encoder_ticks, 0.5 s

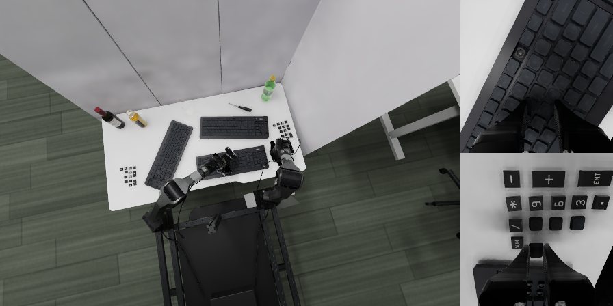R joints -21 99 -44 -3 44 65, 227 -403 32, -4 0 -100, -99 -10 4, 15. L joints -62 128 -93 3 49 -1, 241 -104 26, 8 -13 -99, -86 -50 0, 31. Camera 49 -102 1230, 20 -4 -98, -19 -98 0
1808,3171,1547,2017,2553,2792,15,1347,3504,987,2084,2603,2039,31

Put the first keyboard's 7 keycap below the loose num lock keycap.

1806,3176,1558,2008,2535,2788,11,1345,3522,987,2082,2597,2043,31
